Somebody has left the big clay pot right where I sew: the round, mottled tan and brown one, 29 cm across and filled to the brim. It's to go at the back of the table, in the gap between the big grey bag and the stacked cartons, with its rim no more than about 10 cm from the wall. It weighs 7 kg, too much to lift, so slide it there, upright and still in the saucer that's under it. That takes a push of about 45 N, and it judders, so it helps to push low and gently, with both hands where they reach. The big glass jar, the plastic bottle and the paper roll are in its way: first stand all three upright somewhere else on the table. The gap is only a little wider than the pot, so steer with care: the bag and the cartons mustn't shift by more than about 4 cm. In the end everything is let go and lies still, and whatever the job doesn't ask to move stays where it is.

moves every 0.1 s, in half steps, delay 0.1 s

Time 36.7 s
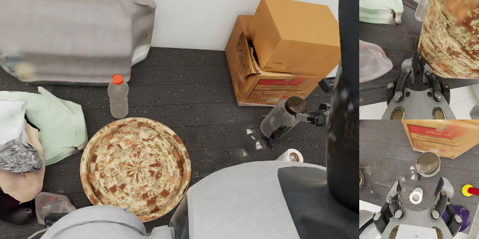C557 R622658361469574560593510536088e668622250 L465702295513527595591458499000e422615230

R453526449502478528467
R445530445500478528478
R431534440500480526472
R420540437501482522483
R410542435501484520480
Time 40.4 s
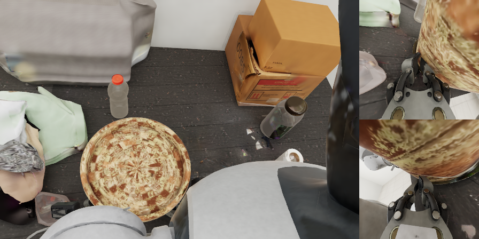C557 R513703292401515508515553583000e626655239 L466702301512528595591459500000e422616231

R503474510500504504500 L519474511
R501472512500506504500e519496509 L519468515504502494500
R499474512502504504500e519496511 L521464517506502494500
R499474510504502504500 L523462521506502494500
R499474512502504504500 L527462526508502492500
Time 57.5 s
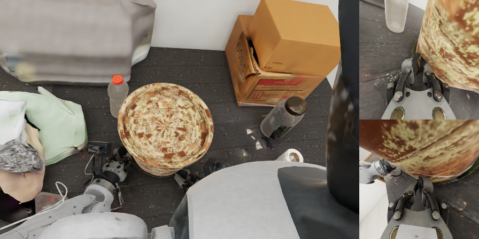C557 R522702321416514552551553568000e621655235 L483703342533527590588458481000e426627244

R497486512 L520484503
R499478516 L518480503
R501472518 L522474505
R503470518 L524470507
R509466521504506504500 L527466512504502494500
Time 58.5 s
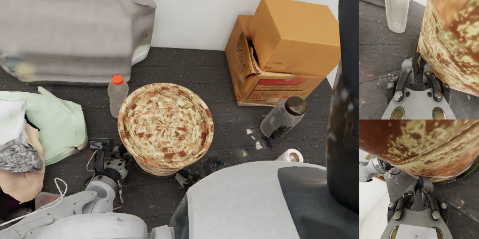C557 R523700321416517552552553567000e622655234 L483701342530533589591461484000e425625245

R510464529504510506500 L540446530511506491500
R510464529506508506500 L542446531511506491500
R510466527506508506500 L542446531513504491500e508512500
R510470527506508506500 L542446531513504489500e510514501
R509470525506508504500 L546446529511506489500
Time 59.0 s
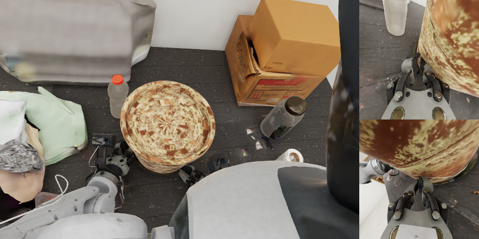C557 R525698323418517555554553565000e622654232 L484700344530534589591462484000e425625245

R510468531506510504500 L560436536513506487500e512518505
R510470531504510504500 L564434538513506487500e514520505
R508472531504510506500 L558438537513506487500
R510470531504510506500 L589416551517508483500e517526513
R512470533506512504500 L564434540513506487500
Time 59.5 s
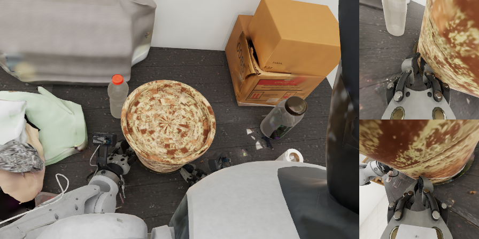C557 R527697325420517558556553563000e622654232 L485699346529534589591462485000e425625245

R507472522504508504500 L568432532515508487500e512518507
R509472525504508504500 L564438532513506487500e514520505
R508472527504508504500 L590420543515510483500e519528509
R500500500500500500500 L500500500500500500500
R500500500 L500500500500500500500
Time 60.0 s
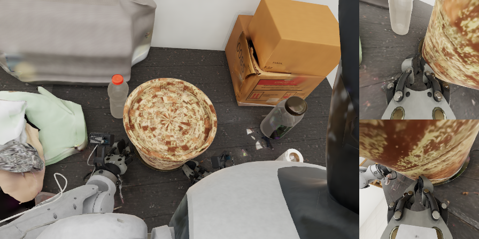C557 R528696327422517560559553561000e621654231 L482701345526537589593465487000e425625246

R502498500 L492504498
L484510495
hold
hold
R492514492502498502500 L508504502504500494500
R483530483 L520508503511498491500
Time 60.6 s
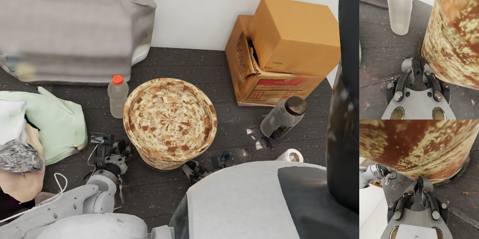C557 R528696327422516560558553562000e621654232 L482701345527536589592464487000e425625246

R473540488500494502500 L526512504511498489500
R468534498502492504500 L528512500511498487500
R481514511 L520502501506498492500
R489502509 L520494499
R495488514 L518484501
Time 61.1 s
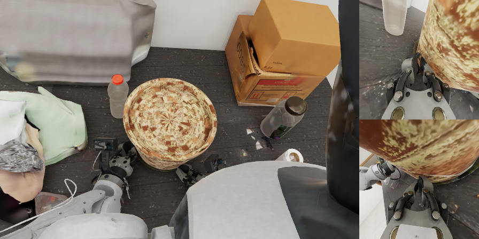C557 R523702326419513557554553565000e619656235 L487702346527527592590458486000e429631246

R499482516e498500500 L516482503
R503478518500504500500e498500498 L520478505
R505478516 L522472507
R501476524498506500500 L525470512504504496500
R505476520502506502500 L527468514504504494500
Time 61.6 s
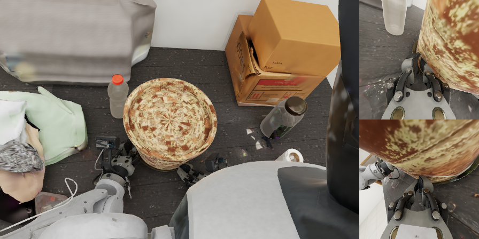C557 R524701326419515556555553564000e620656235 L487702346526530592591460488000e429630245

R509474521504508502500 L531466516504504494500
R513472523504508504500 L533464520506504494500
R513474525504508504500 L537462522508504492500
R514478527504508504500 L539462524508504492500
R514478527504510502500 L542460527508504492500
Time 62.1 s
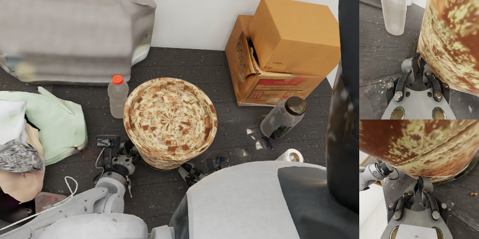C557 R525700327420516558556554563000e620655233 L487702346525532592591461489000e428630246

R514478527504510502500 L544460527509504490500
R514480527504510502500 L554454533509506490500e516520507
R514480529504510502500 L560452534511506489500e517520509
R514480529504510504500 L556454533511504489500
R517480525504508504500 L589438549513508485500e527532518
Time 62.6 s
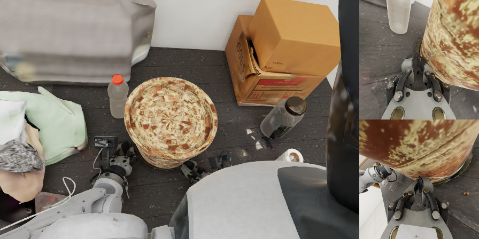C557 R527699329422516561559554561000e620655233 L486702347523533591592463490000e428630245

R516480527504510502500 L564452536509506488500
R511484523504508502500 L584444541511508487500e525528514
R509486525504508502500 L564450536511506489500e521524509
R507486522502508502500 L597436548513510483500e529534516
R511486525502508502500 L568448540511506487500
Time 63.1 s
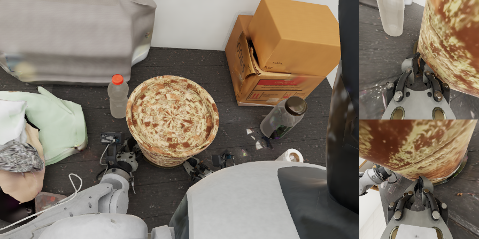C557 R530698331425515564561553558000e619655232 L487703348522534591593464491000e430632247

R511484521502508502500 L601430552515510481500e531534520
R513484523504508502500 L574444538511508487500
R511484521504508502500 L613424557515510479500e535540522
R509484525504508502500 L578442541513506485500e527528514
R503488518502506502500 L601432548515510481500e533536516
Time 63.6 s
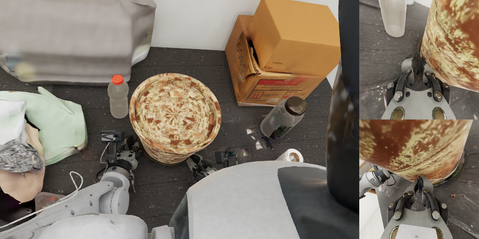C557 R532697334428515568564553556000e619655232 L489702351522534591593464491000e430632248

R507488518502508502500 L574442540511506485500
R509488519502508502500 L609424555515512479500e535536522
R511486519502508502500 L578440539513508485500
R500500500500500500500 L500500500500500500500
R500500500 L500500500500500500500
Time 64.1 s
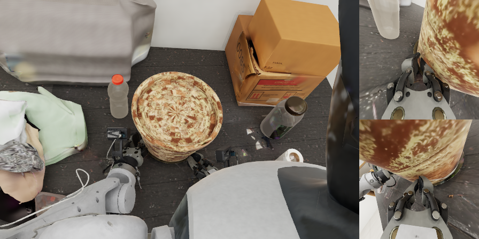C557 R533697336430515570565553554000e618655232 L491702353521534592593464492000e432634249

R496502496 L518488499502504496500
R498504498 L514490499
R498504498 L500502496
R498504498
R498504498
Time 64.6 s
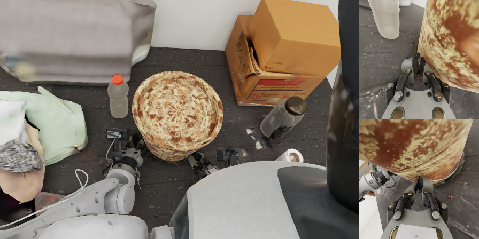C557 R533696336430514570565553554000e618655232 L492701352522533592593463491000e432634249

R487518483 L496504504504502496500
R474532470500494500500 L494508506506504492500
R463538480498492500500 L498512508507504490500
R462532502498492500500 L507508510507504490500
R475510513 L512498509504502496500
R489496513 L516490505
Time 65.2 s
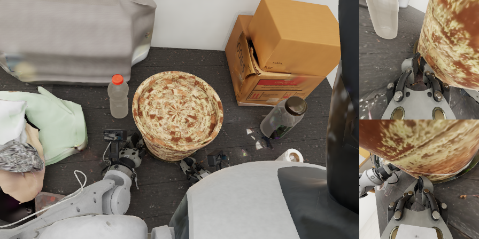C557 R527703333427514566562553557000e616656235 L492703354527527592590458486000e433636250

R499488510 L518484503
R501482514 L520482501
R501476516 L522476503
R503472518504504502500 L526470506
R507468520504506502500 L530466508502504494500
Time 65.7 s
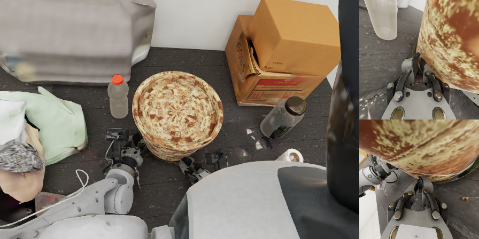C557 R526703333426517565562554557000e615657235 L493702354525529592591460488000e433635250

R509464523506508504500 L533462510504504492500
R508462527506508504500 L537458512506504492500
R508462531506508504500 L541454516506504492500
R508460533506510504500 L545452519508506492500
R508460533508510506500 L547450521511506491500
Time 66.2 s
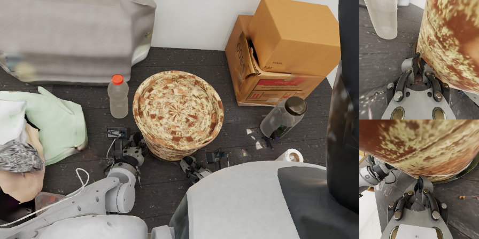C557 R527702334428519566564553555000e615656234 L494701354524532592591461490000e433635250

R506460530508510506500 L547452523511506491500
R506460530508508506500 L549454523509506490500
R504460530508508506500 L551454523509506490500
R502456534508508506500 L553452521511506491500
R502460534508510506500 L557450523511506489500
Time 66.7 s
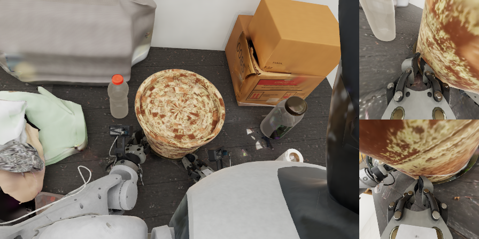C557 R529701337431519569567553552000e615656234 L495700356524532592592462490000e433635251

R500462532508508506500 L555452521511506489500
R498458538508510506500e480504505 L555450523511506489500
R498462536506510506500 L557450525511508489500
R500464532506508506500 L557450523509508488500
R504458532508508506500e488502503 L568446528511510487500e519518511
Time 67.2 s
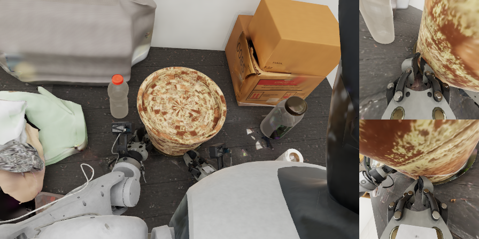C557 R530700339433519572569553550000e613656233 L496700358523532592592462490000e434636252

R504462532508510506500 L565450526509508488500e521518509
R504458534508510506500e488504505 L582442529511510485500e527524512
R504464534508510504500 L568446528511508487500
R506464532508508504500 L604428540513512481500e535530520
R500500500500500500500 L500500500500500500500
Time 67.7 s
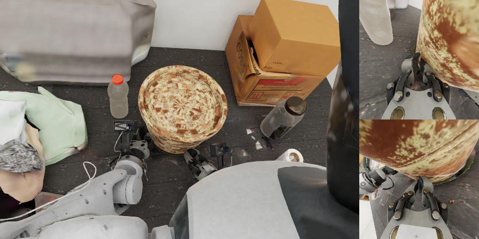C557 R531699341436518574570553548000e612656233 L495701358521534592593464492000e435637253

R500500500 L500500500500500500500
L488504495
L478512493
hold
hold
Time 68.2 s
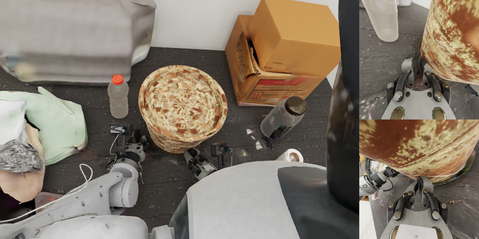C557 R531699341436518574570553548000e612656234 L493702357521535591593465492000e434636252

R498510494502498500500 L503502514504502494500
R492518492504498502500 L513504525509504490500
R488522497504496502500 L515506525509504488500
R486520505504496502500 L517504521509504488500
R493506514 L515498513504502494500
R497496514 L518488507
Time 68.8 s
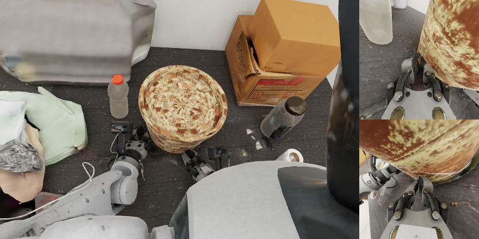C557 R529702341434514574568553551000e612657236 L496703361526527593590458487000e437639254

R499488516 L520482503
R503480520 L520480503
R502476526 L522476503
R508470535502504502500e496502506 L526470506
R514464539504508502500e496502506 L530466506504504494500
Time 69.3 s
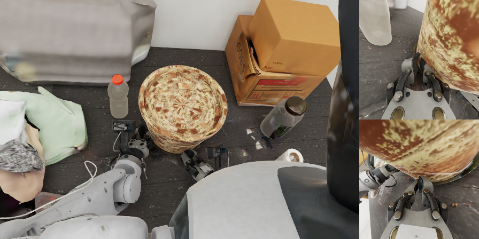C557 R529703341433516572567553551000e612658237 L497702361524529592591460489000e437639254

R516464539504508502500 L536462508504504494500
R517456557504512502500e489504511 L539458510506504494500
R513460549506510502500 L543456513506506492500
R513456547508510504500 L547454513507506490500
R517448551508512504500e490504507 L549452515507506490500
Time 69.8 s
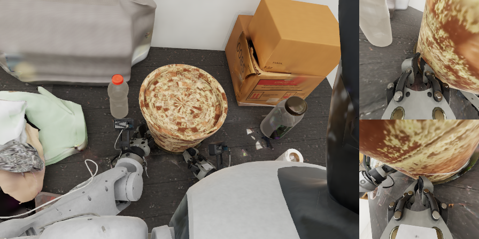C557 R530702343434518573569554549000e612657236 L497700362522531592592461491000e437639254

R517452547508512504500 L553450517509506490500
R521448555508516504500e488504505 L563446522511508491500e517514509
R517452549508514504500 L563450520509508490500
R522444567510520505500e479504509 L563450518509508488500
R511452551508514504500 L563448520511508487500
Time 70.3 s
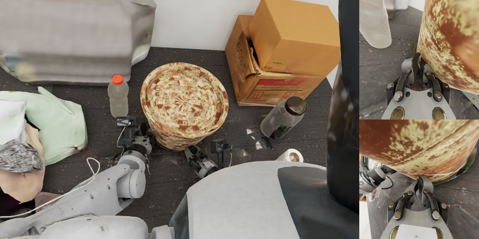C557 R532701344436519574570553547000e611657236 L499700363521533592592462492000e437639255

R514446563510518507500e475506513 L559448520511508489500
R505452550510514507500 L561446522511508489500
R505452542510510507500 L575440524511510487500e519514517
R503442554512514507500e475506513 L569448522509508488500
R501450546510512507500 L565448522511510489500
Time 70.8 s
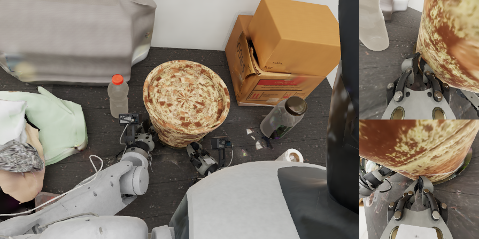C557 R533700348440519578573553543000e610658236 L499699365521532592592462493000e439640256

R499444556512514507500e469506514 L585440525511510487500e525516520
R493450548510512505500 L575448520509510488500
R492454534508508506500e481504511 L569454512509510488500
R492452536508508506500e477504511 L583446517509512486500e521514515
R492452540508508504500 L575452514507512486500
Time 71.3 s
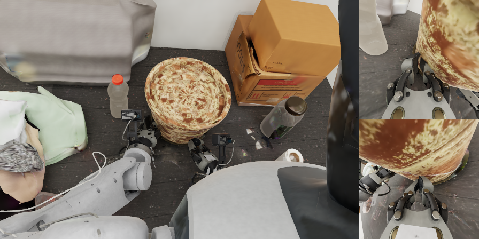C557 R535699352445519582576553538000e607658237 L501697369520532593593463493000e440641258

R491448544510508507500e477506517 L572452510509512486500
R492454538510506507500e477504515 L567452514509510488500
R484434563512512509500e464508526 L567452518509510488500
R489454545508508506500 L567450520511512489500
R489446557510510507500e470508526 L581448519511514487500e523512517
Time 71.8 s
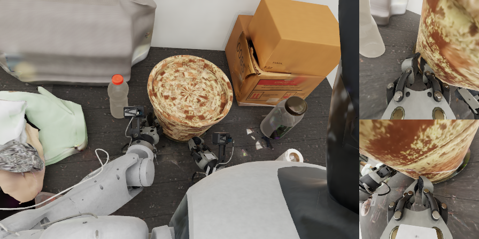C557 R535698353447519583577552537000e606658237 L503696371520532593593463493000e441642259

R489454547508506506500 L587446523511514487500e527514522
R500500500500500500500 L500500500500500500500
R500500500500500500500 L500500500500500500500
R498500494 L490504497
R494500498 L482512493
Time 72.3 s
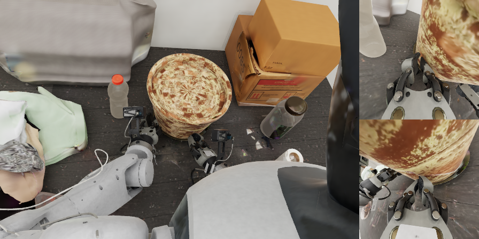C557 R534697355448518584577553536000e605658238 L501697370518533593593464494000e441642259

R494502494
R498504496
R498504496
R498504496
R498504496
R500504498
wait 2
